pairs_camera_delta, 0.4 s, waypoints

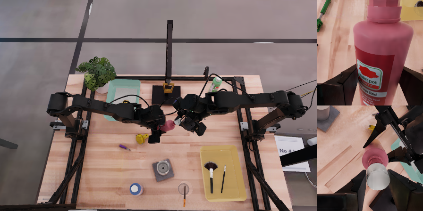R 90 71 857, -57 35 74, -65 -75 -15, 26. L 26 107 938, 64 31 70, 0 92 -40, 47. Camera 1025, -1 -43 -90

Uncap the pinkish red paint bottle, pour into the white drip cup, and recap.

R: position x=+12 y=-6 z=-15 rotation rx=-0.1 ry=+0.1 rz=+0.2 grip=-13 | L: position x=+0 y=+0 z=+0 rotation rx=+0.1 ry=+0.0 rz=+0.0 grip=-12
